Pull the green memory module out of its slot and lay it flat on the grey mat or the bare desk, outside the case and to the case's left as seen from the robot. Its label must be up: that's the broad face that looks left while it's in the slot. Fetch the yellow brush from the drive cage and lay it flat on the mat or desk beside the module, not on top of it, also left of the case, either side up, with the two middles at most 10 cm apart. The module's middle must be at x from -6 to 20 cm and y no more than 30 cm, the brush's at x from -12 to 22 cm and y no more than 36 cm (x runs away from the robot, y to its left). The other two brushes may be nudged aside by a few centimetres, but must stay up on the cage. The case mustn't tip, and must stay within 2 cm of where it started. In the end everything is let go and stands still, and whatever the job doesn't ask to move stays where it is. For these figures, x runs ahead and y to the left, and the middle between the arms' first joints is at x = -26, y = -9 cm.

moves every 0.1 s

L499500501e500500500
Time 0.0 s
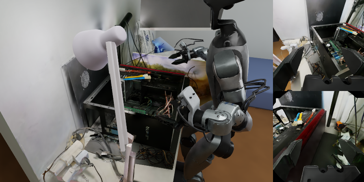C535 R550619502405530493495506600082e613608462 L523598366426526563564497577082e589607361

L496500502502500501500e498501500
L492500505504500501500e496502501
L487500508506501502500e493503502
L483499513508502503500e491504502
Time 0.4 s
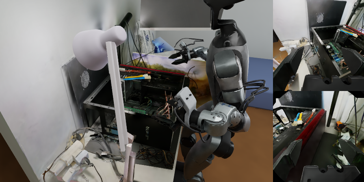C535 R550619502405530493495506600082e613608462 L520599367426523563564495577082e587608361

L479499516510502503500e489504502
L476499520512502503500e487505503
L473499523514502502500e485505504
L471500528515502501500e483505504
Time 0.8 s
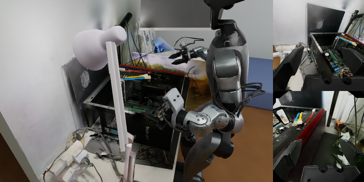C535 R550619502405530493495506600082e613608462 L511599373425511566564485575082e582610363

L469500532515502500500e481505505
L468501537516503498500e480505506
L468501541516503496500e478504507
L469503546515503494500e477504507
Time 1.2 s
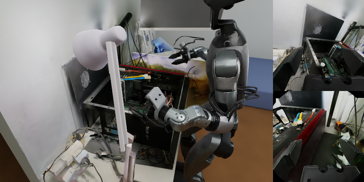C535 R550619502405530493495506600082e613608462 L499600385426501567564470571082e575612365

L471505551514503492500e477503509
L474507555513504490500e476502509
L478509559511505488500e476501510
L483512561508505486500e475500511
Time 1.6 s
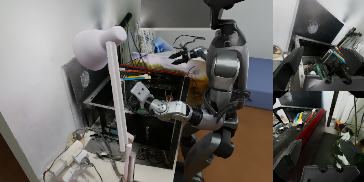C535 R550619502405530493495506600082e613608462 L490603400427501569561455565082e568612368

L488516563504505485500e476499511
L494519564501505484500e476497512
L499522563498505483500e476496512
L505525561494505482500e476495513
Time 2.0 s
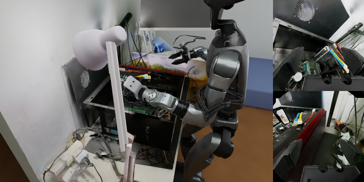C535 R550619502405530493495506600082e613608462 L486612423432516572552442563082e559612372

L510529556490505483500e476494512
L514532549487505484500e478493512
L517534542484504485500e479492512
L518535534481503487500e480491512
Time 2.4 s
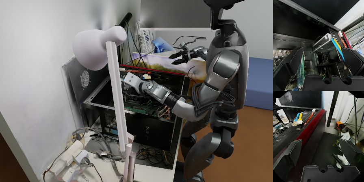C535 R550619502405530493495506600082e613608462 L490624439440541569544444571082e551609376

L519535525479502489500e481491511
L518534516477502491500e483491511
L516532508476501493500e484490510
L514529501476500495500e485490510
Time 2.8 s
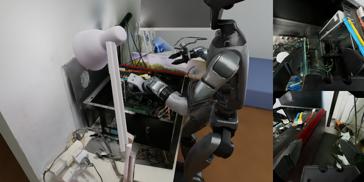C535 R550619502405530493495506600082e613608462 L496637443447565554539462584082e546606380

L511526495477499496500e487491508
L508521491478498498500e488491508
L504516488480498499500e489491507
L502512487482498501500e490492506
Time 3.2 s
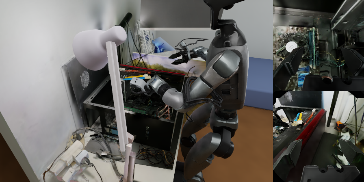C535 R550619502405530493495506600082e613608462 L499645439448579533536485592082e542604382

L500508487484498501500e492493505
L499504489487498502500e493493505
L498501492491498502500e494494504
L497498497495499502500e495496503
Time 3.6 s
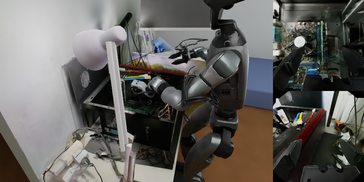C535 R550619502405530493495506600082e613608462 L500649434447583519535500594082e540602383

L496495500e497497502
L495494503
L496493505
L496493505
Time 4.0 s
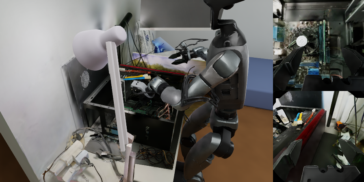C535 R550619502405530493495506600082e613608462 L500649433447583517534502594082e540602383

L496492505
L498494504
L499496503
L499497502
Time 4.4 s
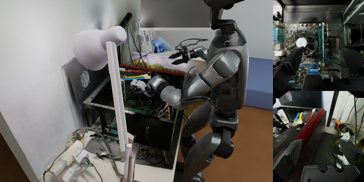C535 R550619502405530493495506600082e613608462 L499648434446582518534502594082e540602384

L499498501
hold
hold
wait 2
L498506502500500499460
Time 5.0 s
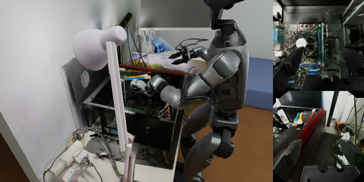C535 R550619502405530493495506600082e613608462 L499647435446582519534501594075e540602384

L497511503500499499460
L495516502499498499460
L495514501498499500476
L494513500498499501489
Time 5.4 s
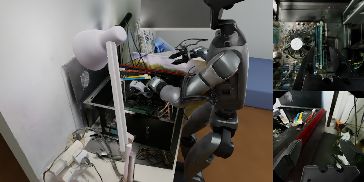C535 R550619502405530493495506600082e613608462 L498651436448583519533500594028e540602387

L495513500
L495512500498499501500
L496511500
L496510500498499500500
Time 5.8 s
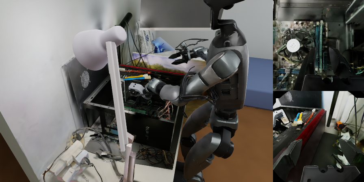C535 R550619502405530493495506600082e613608462 L497655437448584517532500595027e540602390

L496509499
L497508498
L498508498
L498507498
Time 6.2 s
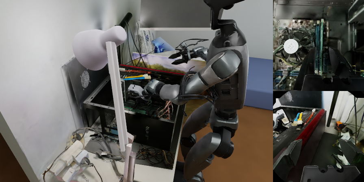C535 R550619502405530493495506600082e613608462 L497657437448584517531500595027e540602391

L499507498
L499507498
L499507498
L499507498
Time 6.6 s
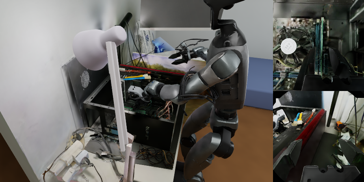C535 R550619502405530493495506600082e613608462 L497659437448584517531500595027e541602392

L499507498
L499507498
L499507498
L499507498
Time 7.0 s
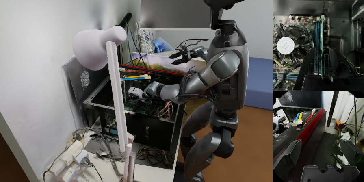C535 R550619502405530493495506600082e613608462 L497661437448584517531500595027e541602393

L498507498
L498505498
L498503498
L499501499
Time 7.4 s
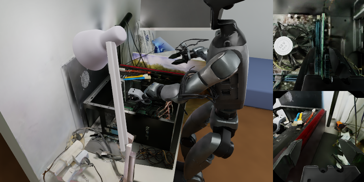C535 R550619502405530493495506600082e613608462 L497662437448584517530500595027e541602394

L499501498
L499501498
L499501499499501502473
L499501499499501501473
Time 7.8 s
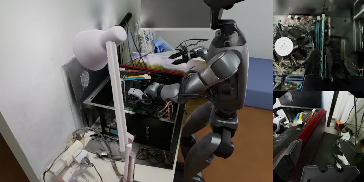C535 R550619502405530493495506600082e613608462 L496662437448584516531501595014e541602394

L500501499499500500486
hold
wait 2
L501497500
L501493500
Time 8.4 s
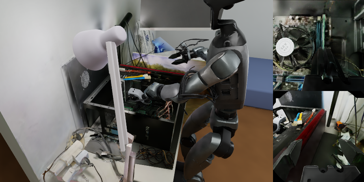C535 R550619502405530493495506600082e613608462 L496662437447583516531502595001e541602394

L502490502
L502488502
L501469499503500500499
L501449497504499502499
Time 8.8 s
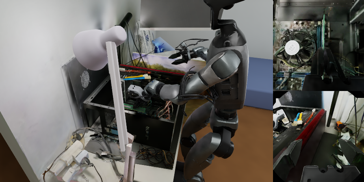C535 R550619502405530493495506600082e613608462 L495655436446582515531503595001e540601390

L501436491508499505499
L504434490512499507499
L501435480513499511499
L501435478513500513499
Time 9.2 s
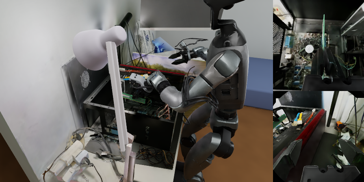C535 R550619502405530493495506600082e613608462 L495636431438576521530497595001e539600378

L499441468512502516499
L499446461511504519499
L498452454509505521499
L496452454509506523499
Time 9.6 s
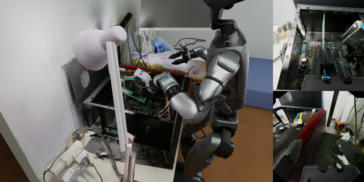C535 R550619502405530493495506600082e613608462 L495619414425558531535495594001e546593357

L494452453508506525499
L492450453509506526499
L491446453509506528499
L489442453509506529499
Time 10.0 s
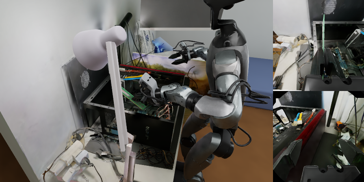C535 R550619502405530493495506600082e613608462 L496610395416539539541497591001e560581341

L489451472507505524499
L488463488504503517499
L493480500502501508499
L497494498
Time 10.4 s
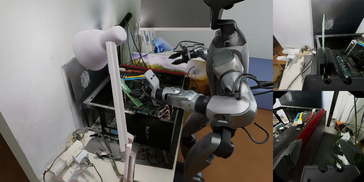C535 R550619502405530493495506600082e613608462 L493600391413522544545499589001e566576339

L498497498
L499498498
L499499498
hold
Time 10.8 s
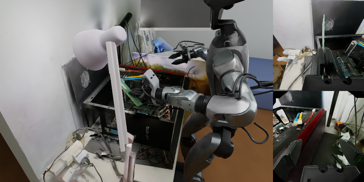C535 R550619502405530493495506600082e613608462 L493599390413522544545500589001e566576339

hold
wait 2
L499503497499499500499e500500500
L495510490497497499499e501503500
L491521479494493498499e501507501
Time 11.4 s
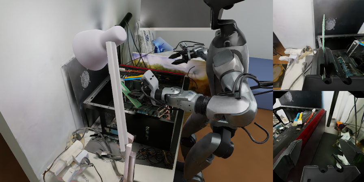C535 R550619502405530493495506600082e613608462 L492600388412523541542501591001e566577339

L488533469490490496499e502511502
L489546460487487495499e502515503
L491557454484486492499e501518504
L497567451481486490499e501520506
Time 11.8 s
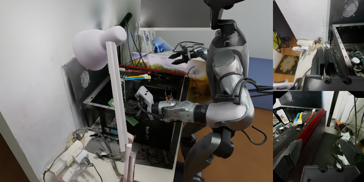C535 R550619502405530493495506600082e613608462 L488615374408533523528512595001e566582340

L503573450479487488499e500522507
L511577452477489486499e499523509
L517579456475492484499e498523510
L523576462474496483499e496522512
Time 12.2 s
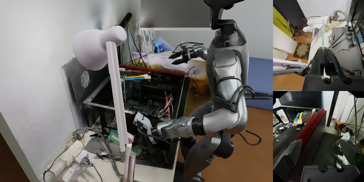C535 R550619502405530493495506600082e613608462 L491640358413550500518532593001e566589343

L527572467474499483499e495521513
L529564473475501484499e495519513
L528556478476504485499e495517513
L525546483478506487499e495515512
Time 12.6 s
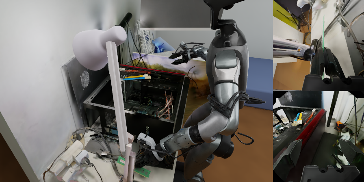C535 R550619502405530493495506600082e613608462 L498658350422561486524550583001e564595347

L521536486481506489499e495512511
L517526491485506492499e496509509
L512517495490505494499e498506506
L507510498494503496499e499503503
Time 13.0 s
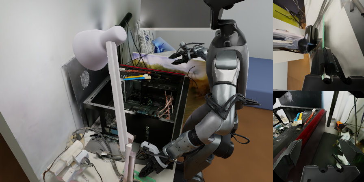C535 R550619502405530493495506600082e613608462 L504668346427565479534561572001e563599350

L503505501497502498499
L502503502
L502503502
L502503502
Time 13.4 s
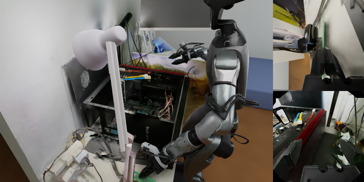C535 R550619502405530493495506600082e613608462 L504668346427565478534562571001e563599350

L502503503
L501502503
L500501502
hold
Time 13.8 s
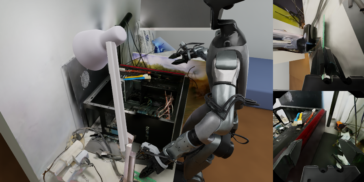C535 R550619502405530493495506600082e612608463 L504669346427565479535562570001e563599351

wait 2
R495500499499500501500e498500501
R482498496496499502500e492501505
R463497491491497504500e482502510
R445496484487495504500e473502515
R432497475484493501500e465500518
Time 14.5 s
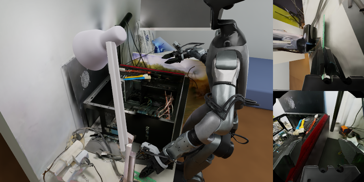C535 R536616499404524488491514599082e606608466 L504669346427565479535562570001e563599351

R426498465484491496500e459496520
R425501455486489490500e455492520
R431506447491488484500e453487519
R442511445498488479500e452482517
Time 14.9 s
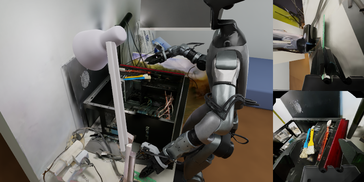C535 R510615485409531473482528594082e590605473 L504669346427565479535562570001e563599351

R456515449506489475500e454478515
R470517459513491473500e457474513
R482518472519494473500e461472510
R492516486521497476500e467473507
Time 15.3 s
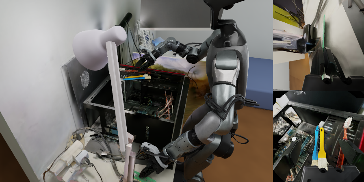C535 R499619472425560472479518596082e575597477 L504669346427565479535562570001e563599351

R498512497522499480500e474476505
R501507505519501485500e481480503
R502503506513501491500e488486502
R501500504507501496500e494493501
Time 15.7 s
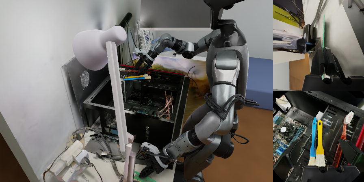C535 R500622472437576486480502598082e569591479 L504669346427565479535562570002e563599351

R498497502
R496494501
R495493501
R495492501
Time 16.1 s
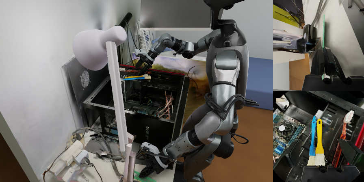C535 R500623472437577487480501598082e569591479 L504669346427565479535562570002e563599351

R496494501
R498497501
R499499501
hold
hold
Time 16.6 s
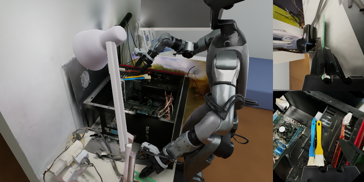C535 R500621473436576487481500598082e568590479 L504669346427565479535562570002e563599351

R499502500500500500460 L501499501500500500514
R499505499500500499460 L501499502500500500508
R498508499500500499460 L502498503500500500512
R498509498500500499469 L501496503500500501506
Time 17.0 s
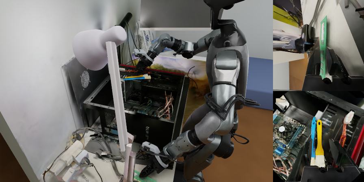C535 R499623472437577487481501598031e568590478 L505669348428566479537561570013e563599350

R498509499500501499481 L501495503500500501511
R498509500501501499493 L500493502500500501507
R499508501 L500490501501499501508
R499507501 L500488501502499501505
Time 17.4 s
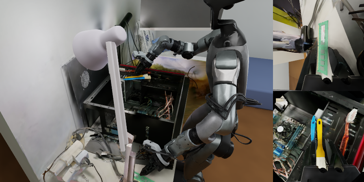C535 R499625472438577487482502598018e568591477 L506668349428567480538561570024e563598349

R500506500 L499486501502499502500
R501507500 L497486501502500502500
R501507500 L497486501502500502500
R501506500 L497488500502499502500
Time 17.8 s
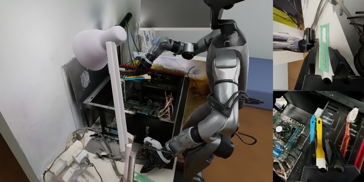C535 R499627472438577488482501598018e568591477 L506664350428567482538559571025e564595347

R501505500 L498489501503499502512
R501505500 L498489500504500502512
R501504499 L497489500504500503507
R501505499 L496489501504500503500
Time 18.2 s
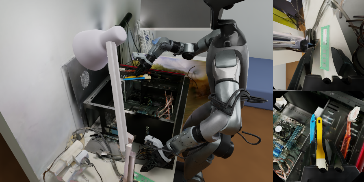C535 R499628472438577488482501598018e568592477 L507662350427567485538557573037e565593345

R501504500 L496490501504500503500
R501504500 L496490500504500502500
R501504500 L497490501504500502500
R501505500 L497490501504500502500
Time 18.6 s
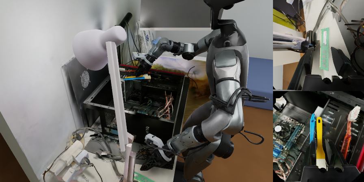C535 R498628472437577488482501598018e568592477 L507660351427567489538555575037e565591344

R501505499 L497490501504501503500
R501505499 L497490500504501503500
R501504499 L496490500504500503500
R501504500 L496489501504500502500
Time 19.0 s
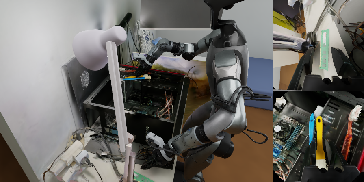C535 R498629472437577488482501598018e568592477 L507659351426567492539552576037e566590343

R501504500 L496490501504500502500
R501504500 L496492500502500502500
R501503499 L496495500
R501503499 L497495499
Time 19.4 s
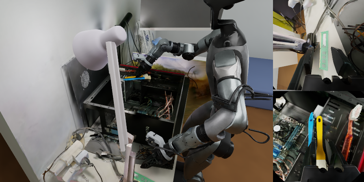C535 R498630472438577488482501598018e568592477 L507658352425566494539550577037e566589343

R501502499 L497496498
L497496498
L497497498
L498498498
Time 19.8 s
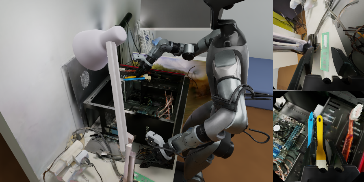C535 R499630472438577488482501598018e569592477 L506657352425565494538551577037e566588343

hold
hold
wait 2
R501501500500500500482 L500494502502501500500
R501500500500500500482 L499489505505501501500
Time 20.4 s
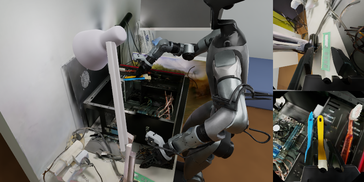C535 R499630472437577488482500598012e569593477 L506655351424565494538551578037e566587342

R501500499499500500488 L498485510507502501500
R501500500499500500488 L497484513508502501500
R500500500499500500488 L497484512508502501500
L497484512509502502500
